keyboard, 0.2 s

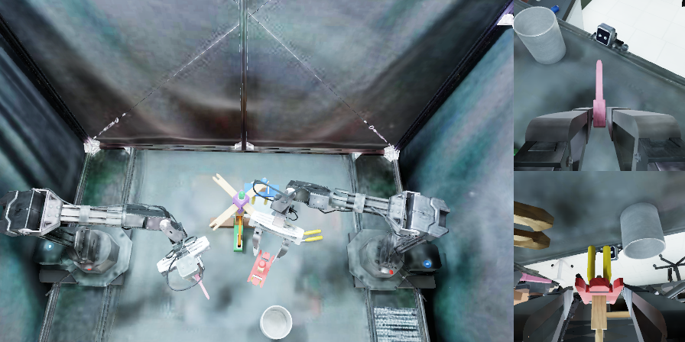R 60 997 213, -27 73 -62, 92 0 -39, 43. L -136 1057 162, 34 74 -58, -85 -1 -52, 11. Camera 1228, 3 90 43, 100 -3 0

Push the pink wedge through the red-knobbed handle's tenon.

R> x43 L> d14 r13 w18 k1 q8 x11
